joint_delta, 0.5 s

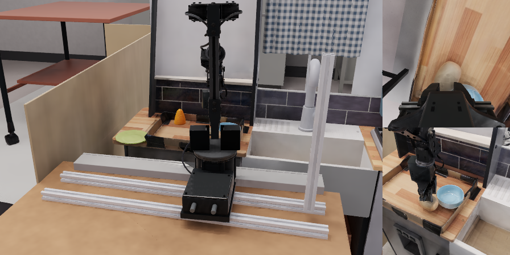R joints 7 5 38 3 49 -102, 250 35 52, -1 0 -100, 96 29 -1, 22. Camera -806 -104 483, 91 18 -38, 19 -98 0

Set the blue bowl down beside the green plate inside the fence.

R442502502496485490499
